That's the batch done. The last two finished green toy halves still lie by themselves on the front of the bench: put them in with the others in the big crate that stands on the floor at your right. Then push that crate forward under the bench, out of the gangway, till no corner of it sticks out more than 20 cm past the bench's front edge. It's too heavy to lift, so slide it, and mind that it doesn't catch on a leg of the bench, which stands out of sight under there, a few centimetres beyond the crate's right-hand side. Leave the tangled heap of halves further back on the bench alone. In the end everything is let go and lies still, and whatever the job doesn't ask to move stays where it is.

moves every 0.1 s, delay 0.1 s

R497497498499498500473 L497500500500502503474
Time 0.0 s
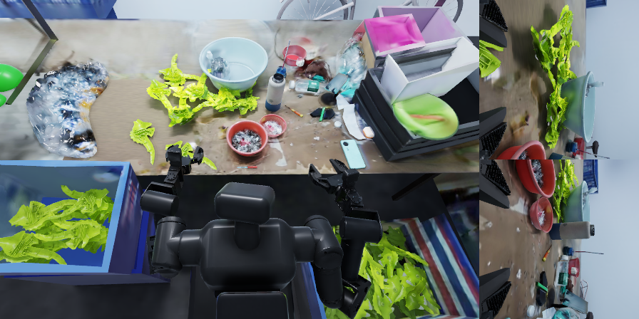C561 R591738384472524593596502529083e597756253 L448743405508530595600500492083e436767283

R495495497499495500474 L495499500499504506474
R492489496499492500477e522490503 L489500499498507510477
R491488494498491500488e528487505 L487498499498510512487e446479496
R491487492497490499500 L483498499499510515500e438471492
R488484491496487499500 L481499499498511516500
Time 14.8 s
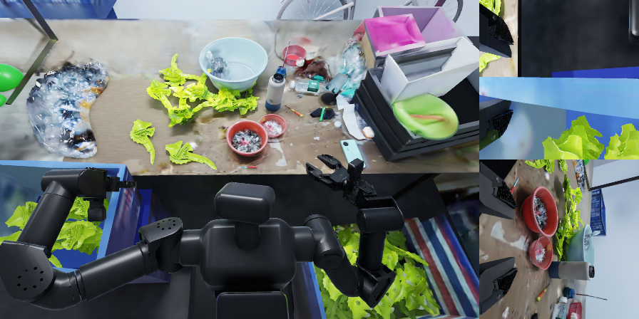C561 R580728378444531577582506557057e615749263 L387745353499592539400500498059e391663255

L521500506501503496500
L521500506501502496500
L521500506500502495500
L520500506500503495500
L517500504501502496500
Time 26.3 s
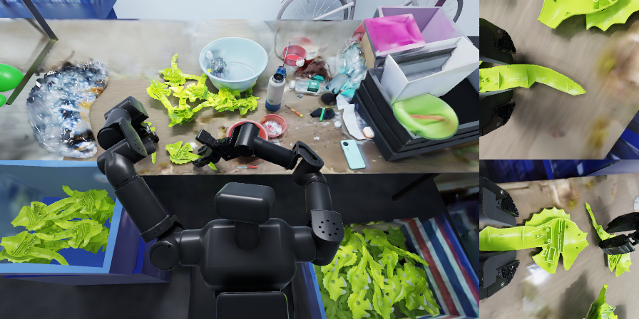C561 R453768398433571521530500595036e570717357 L393769418488597519414500448036e415666340

R500500500500500500475 L500500499500500500475
R500501500500500500475 L500500499500500500475
R501492498 L500492498
R501483497 L499483497
R500467496 L499468496
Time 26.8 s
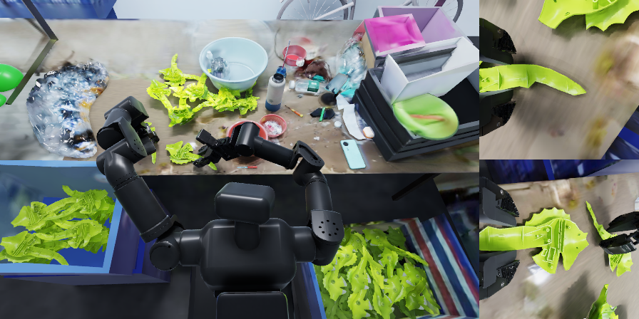C561 R454766398433571521530501595036e570716358 L393767417488598519414500448036e415664339

R499458495 L499460494
R498460495 L499462495
R499468497 L499470496
R500482499 L499483497
R499490500 L499491499
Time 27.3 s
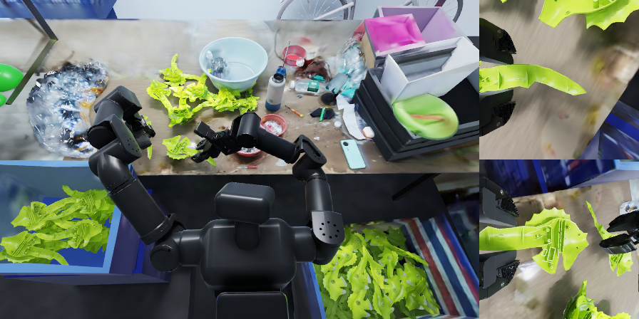C561 R454751396433571521530500595036e569710359 L393752415489598519414500448036e415657334

R500497499e502491502 L499497499
R499498500e503492502 L499498500
R501500502
hold
hold
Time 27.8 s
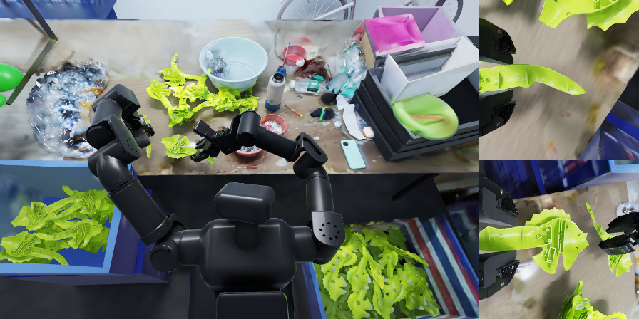C561 R453749395433571521530500595036e570708360 L393750415489597519414500448036e415656334

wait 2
R506499498501502503490 L502499499500498500490
R511499495501503507490 L504499498501496499490
R518499488502504512490 L507497498502494498490
R522498483503504515490 L508496497503492498490
R526498479503505517490 L510495496503490497490
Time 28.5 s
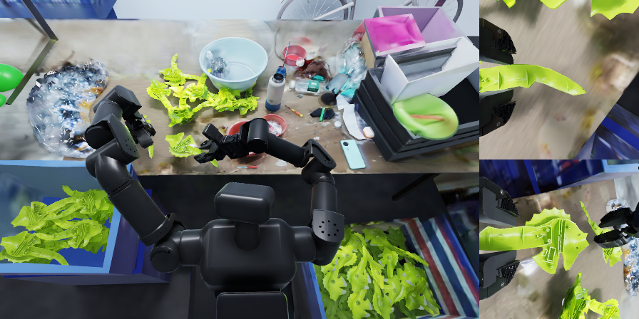C561 R459748394426562527536501593036e581716356 L395750414489597520418502443036e415653332

R527497479504505518490 L512495494504489496490
R528497477504505519490 L512494495504489496490
R529498476503505519490 L513494494504488497490
R530501476502505517490 L512494495504489497490
R531503477502505515490 L512495494503490497490
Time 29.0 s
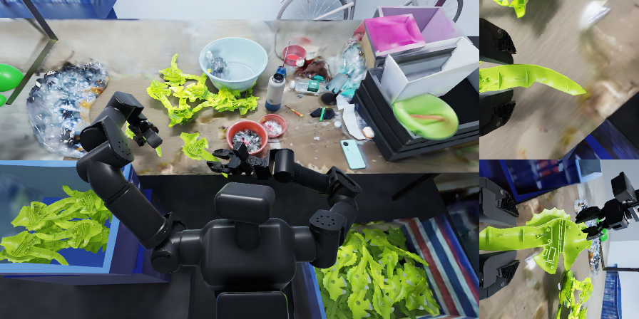C561 R474746386415533540545506589036e608733336 L401748412490596524432511428036e416646325

R526503481501504512490 L508496496502492498490
R526506482500503510490 L508496497502493498490
R529507483501503510490e526502457 L508496497503493498490
R533510483500503509490e525498455 L508496496503493498490
R523507487499502506490 L506497497502495498490
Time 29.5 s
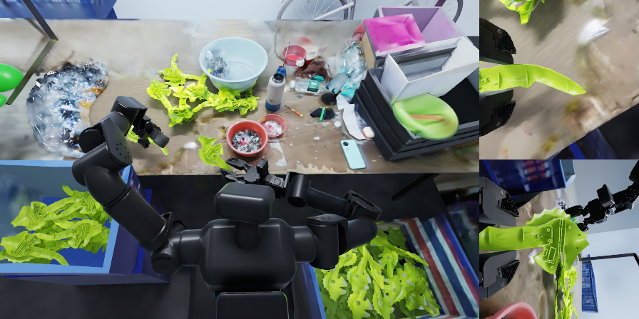C561 R489748378413514547549513586036e624735314 L405746410490596527444517419036e417641321

R523508489500502505490 L506497498502495498490
R527508488501502505490 L507497498502493498490
R533515487499503505490 L509496497502492498490
R523511490499502503490 L506497498502495499490e498497493
R523513490498501502490 L507497498502495499490e498497493
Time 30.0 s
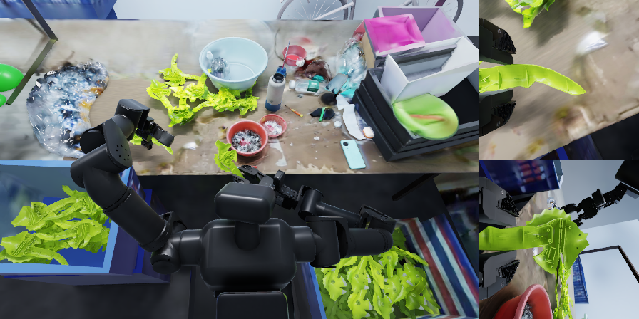C561 R503752372414505551551517584036e633730301 L408745408490595529454522414036e419638318

R528512488499501503490 L509497498502494498490
R533518488 L512496498503493497490
R522514490499501501490 L508496499502495498490
R523513491499501501490 L508497498502495498490
R528514488498501502490 L509497498502494498490
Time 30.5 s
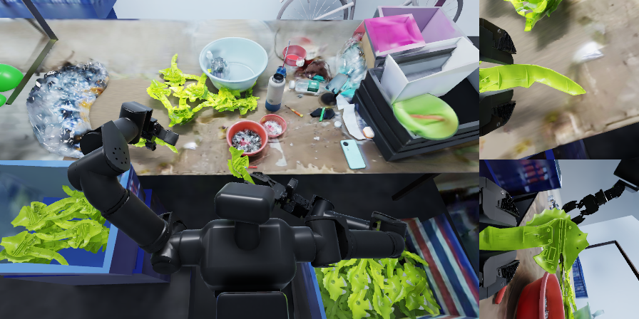C561 R515756367415502553552520583036e637722295 L412744407490595531464526410036e419636315

R533518488 L512497498503493498490
R522513491499501501490 L509497500502495499490
R523513491e503494491 L510497499502495499490
R528514488499501502490 L511497498502494498490
R534517489 L514497498502493498490
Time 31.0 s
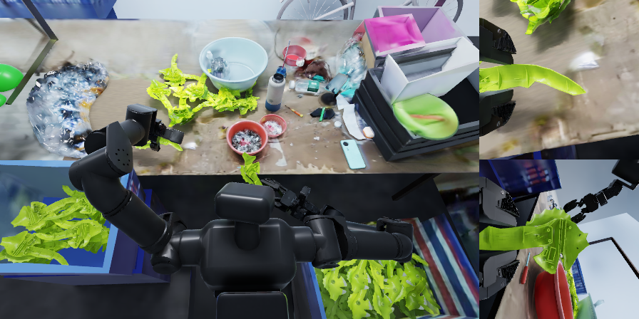C561 R529762362416500554553523582036e640717291 L416743406489594533476530408036e422634314

R523513492498501501490 L510497499502495498490
R523513491 L511497499502495498490
R528513488499501502490 L511497499503493498490
R533518488 L515497499503493498490
R523514490498501501490 L511498499502496499490
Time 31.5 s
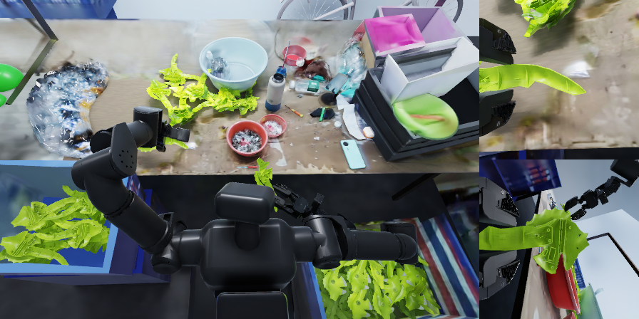C561 R543768358417498556554526580036e641714289 L422742406489593536488534407036e425632313

R523513491 L512498499502496499490e499500499
R528513488499501502490 L513498499502494498490e498500499
R533517487 L518498499503493497490
R523513490 L512498500502495498490
R523512491499501501490 L513498499501495499490
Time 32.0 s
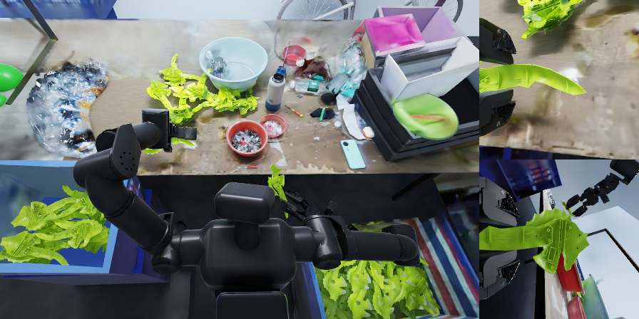C561 R556774353418497558554529579036e641714287 L428741405488592538499538407036e426631313

R528513489499501502490 L514498500502493499490
R532517486498501502490 L518499500503494498490e501501503
R522512490 L513500499502496498490e495503502
R521512489499501500490 L514500499501495498490
R527513488498502501490 L516499499502494498490
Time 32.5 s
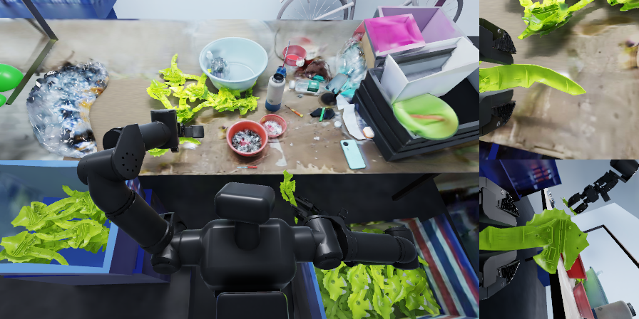C561 R569779349420495559555531577036e640716284 L434740405486591539510541409036e428631314

R531517485497502501490 L519499500503493498490
R520512488e498506488 L514499499502495499490
R520513488498502500490e497506487 L514500499501496499490e498504506
R527514488498504501490 L516499500502494498490e497505507
R530517485497504501490 L521500501502493497490
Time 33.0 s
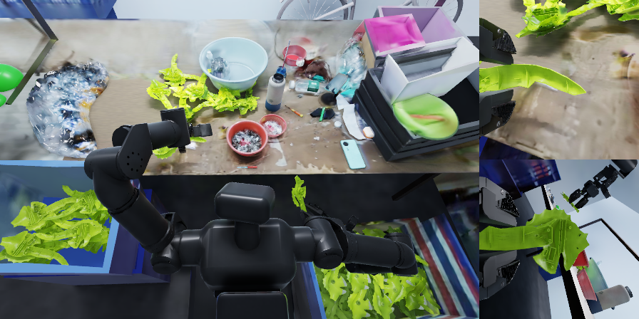C561 R582785343422495563558535574036e639719280 L441740404484590541522543413036e431631316

R520511489498503500490 L515499501502495498490
R520512489497504500490 L514499500502495499490
R525514486496505500490 L516499499502493498490e502504508
R528518482495505500490 L520499500502493498490e501506510
R519513488496504500490 L515500500501496498490
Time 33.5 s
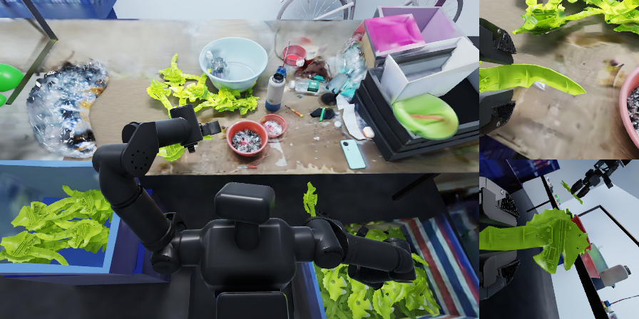C561 R596792337428498569563540566036e638721275 L449740404482589542534546418036e434632320

R518513487495505500490 L514500500502496498490
R523515484494507499490e496501484 L514499500502494498490
R526519480493508499490e495502481 L517499500502494498490
R520513487495506499490 L512499501502496499490e499506509
R518514486494507499490 L510500500501496499490e495508509
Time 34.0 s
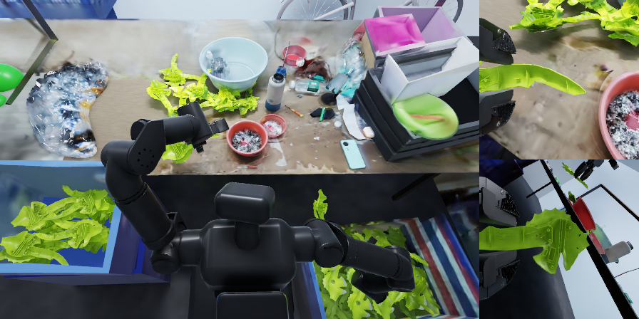C561 R607800330436506577570546554036e636722269 L456739404481588544543547423036e437633323

R521517483492509499490 L513501499501495498490
R520519480492509499490 L514500500501496498490
R520519479491511498490 L511499500501497499490
R521521477489513497490 L509499501502497499490e497506507
R513516481491509498490 L506500500e493508508
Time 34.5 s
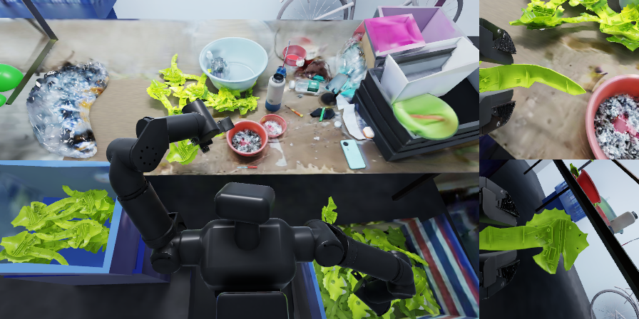C561 R618809322452519585580549534036e635722265 L461739404480588544549548427036e438634326

R513515482492509499490 L504501499
R518518480490512498490 L503500500500499500490
R512515482492509499490
R512515482492509499490e498496489 Le492507505
R518519480490512498490e498495488 Le489508505
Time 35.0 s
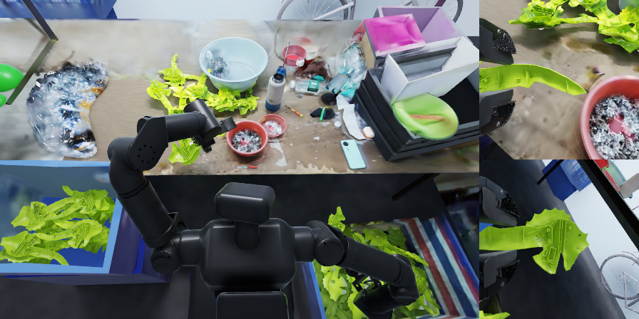C561 R626817313468534589586550512036e635720262 L463739404479587544551548429036e437636327

R514514482492509499490
R513513484492509499490
R518518481490512498490
R512514483492509499490
R512515482492509499490 Le494505503
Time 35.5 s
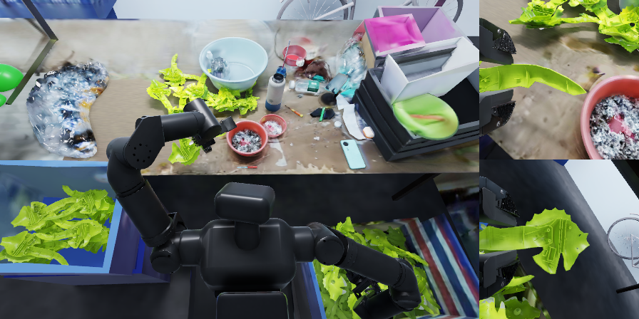C561 R635826304488549586587547485036e635718259 L463740404480587544551548429036e435638329

R517519480490512498490 Le493506503
R512514483492509499490
R511514483492508499490
R518519479490511498490
R513514483492509499490
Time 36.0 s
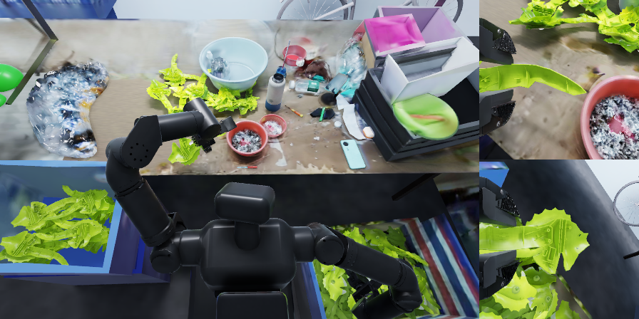C561 R643834296504561579584540464036e635718259 L463739404480587544551548429036e433640330

R512514485493509499490
R517518481490512498490
R512515485492509499490 Le495504502
R511514486493509499490e499500497 Le494505503
R517518481491512498490e499501497
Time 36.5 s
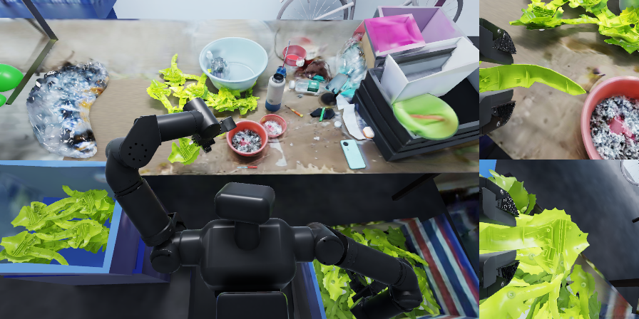C561 R651842287519572566577531444036e635718260 L463739404479587544551548429036e433640330

R513513485493509499490
R512516488493509499490
R515523486492511498490
R511520489494509499490
R505524494496508500490
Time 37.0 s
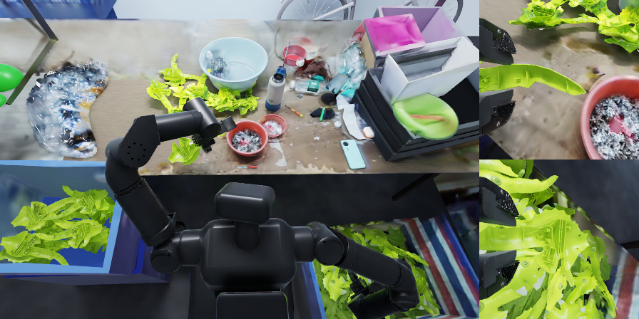C561 R658851278533580550566519427036e633721259 L463739404480587544551548429036e432641331

R502529498497507500490
R499529500498506500490
R501523501499505499490
R500518502499504500490
R499515501 Le496504502
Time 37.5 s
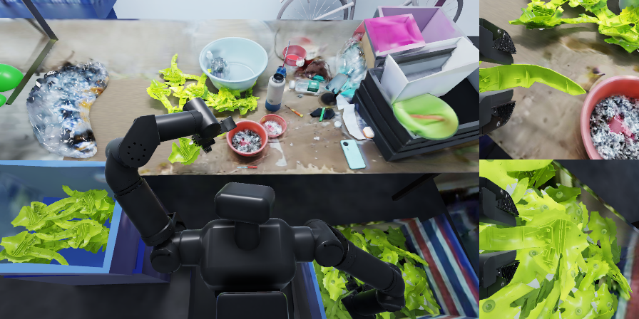C561 R659864277538582542556515419036e629729257 L463739404480587544551548429036e432641331

R500511501500502500490e491510495 Le495504502
R499510500
R501507501500502500490
R501506502
R500505502
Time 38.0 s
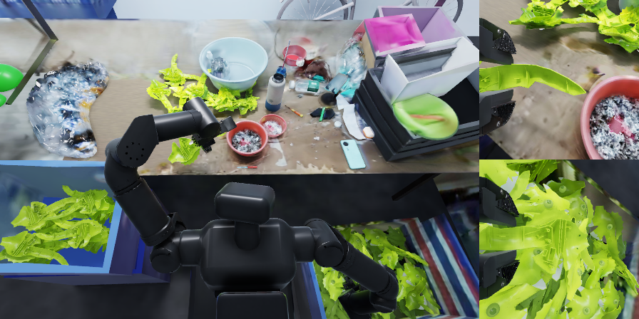C561 R659869277539583540554515417036e625733256 L463739404480587544551548429036e431642331

R499506501500501500490
R499506501
R499505501
R500502500
hold
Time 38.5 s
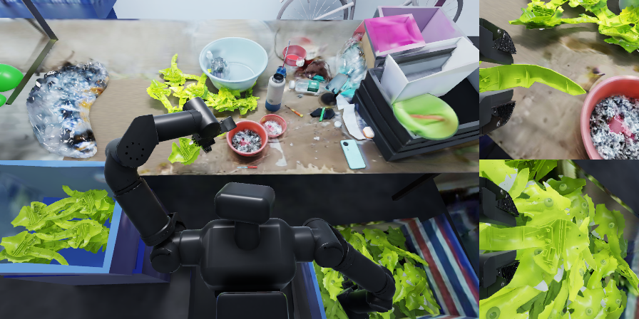C561 R659871277540583540553515416036e624736256 L463739404480587544551548429036e431642331

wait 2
R499503500
R499505500
R499507500
R500504500
R499504501
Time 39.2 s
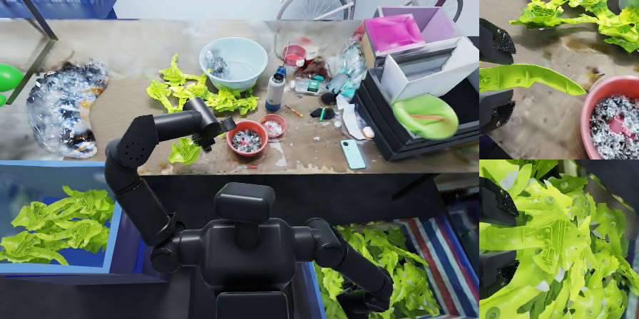C561 R659873277540583540553515416036e622737256 L463739404480587544551548429036e431642331

R500500500
R500500500
hold
hold
hold
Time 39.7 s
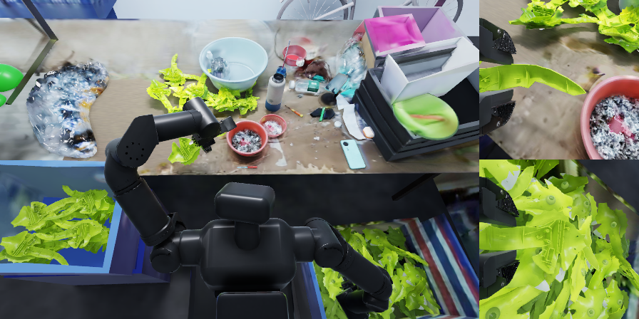C561 R659873277539583540553515417036e622738256 L463739404480587544551548429036e431642331

hold
R500500500500500500514
R500500500500500500513
R500500500500500500511
R500500500500500500505
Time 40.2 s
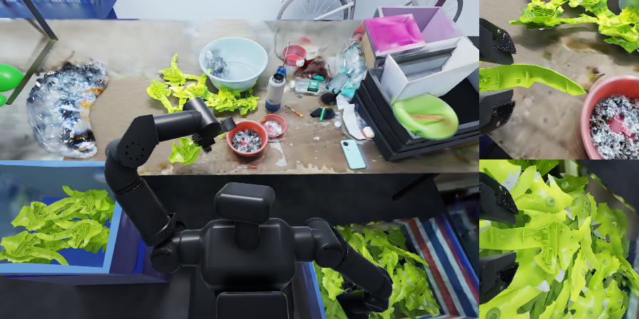C561 R659873277539583540553515417044e622738256 L463739404480587544551548429036e431642331

hold
hold
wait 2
R497492497
R493483493
R490477489
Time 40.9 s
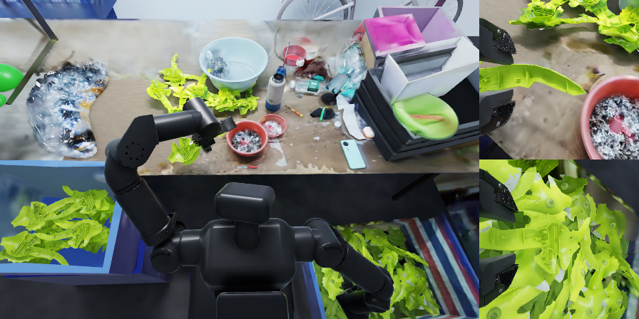C561 R658870276540582540553515417047e624735256 L463739404480587544551548429036e431642331

R487476487
R486470486500500500505
R484465485500500500505
R477460498502498500500
R470458512505495500500
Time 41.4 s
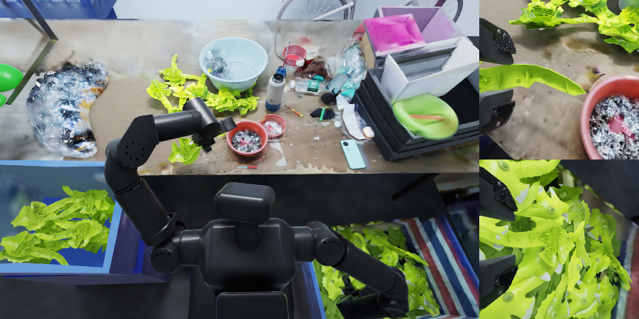C561 R652856272540582542554515417051e629725254 L463739404480587544551548429036e431642331

R466462528508492500500
R465467532508492500500e503489498
R467469537509491499500e501493497
R470469537510492499500
R470469538510492499500
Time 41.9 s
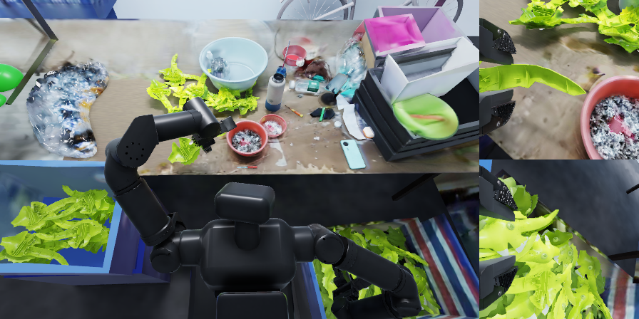C561 R636837288534573559566526430051e633718254 L463739404480587544551548429036e431642331

R469469539510491499500
R469469540510491499500
R470470539510491499500e500496497
R470470539510491499500e499495494
R474469538509492498500
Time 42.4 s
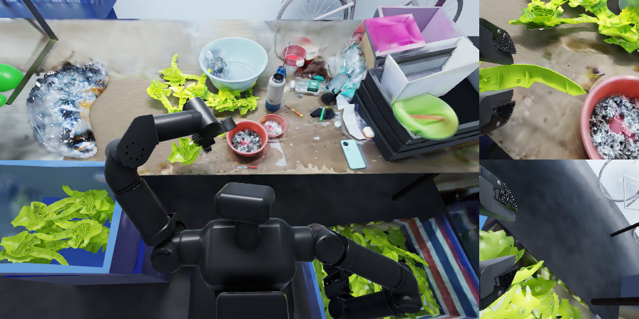C561 R619821309523560577578536449051e634717256 L463739404480587544551548429036e431642331

R472469540510492498500
R471469541510491498500
R470468542510491498500e501498500
R469467542511491498500e500498499
R470467539511491496500
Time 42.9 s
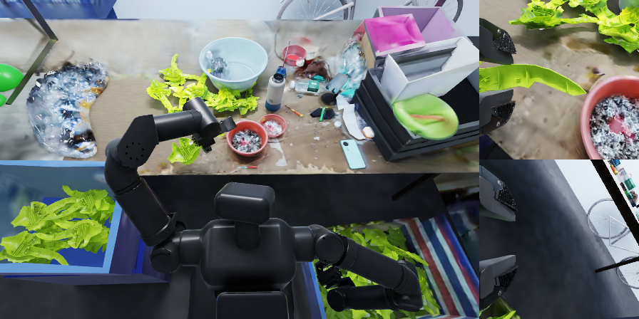C561 R604805330511544589586540470051e635716258 L463739404480587544551548429036e431642331

R468468539510490495500
R466467540510489493500
R465465539511488492500
R464466536511488491500
R463467535510487490500e503501510
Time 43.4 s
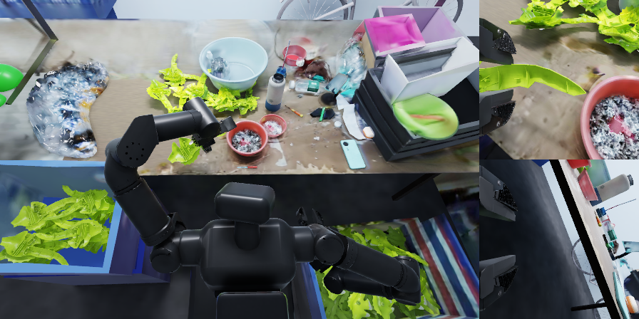C561 R586789348496527596595532495051e636717262 L463739404480587544551548429036e431642331

R464468532510488488500
R465468529510488487500
R466471525509488487500
R466471523509488487500
R467473521508489486500
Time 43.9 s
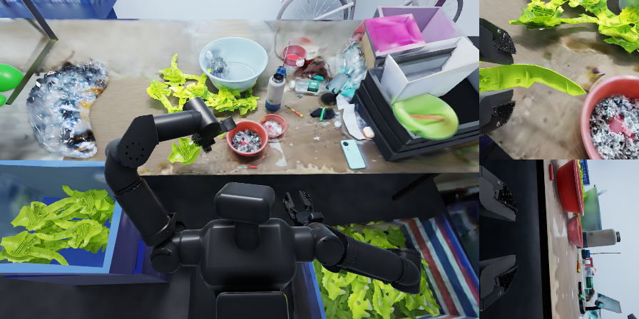C561 R568775362479515597598508520051e638716269 L463739404480587544551548429036e431642331

R467473521508489486500
R467472520509489486500
R466472520509489486500
R466472520508489486500
R466471520509489486500
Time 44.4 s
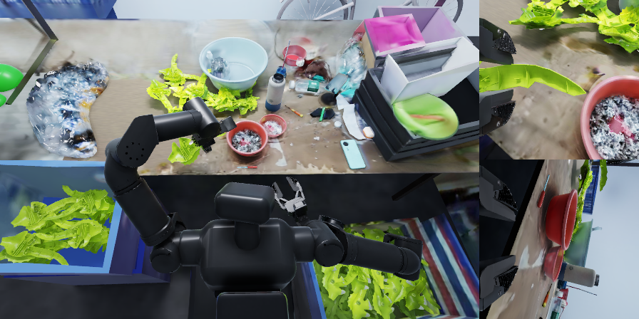C561 R552764372463510593590479538051e640715278 L463739404480587544551548429036e431642331

R466471519509488486500e498508508
R467471519508489486500
R468470520509489486500
R466469520510489487500
R466472519509489487500
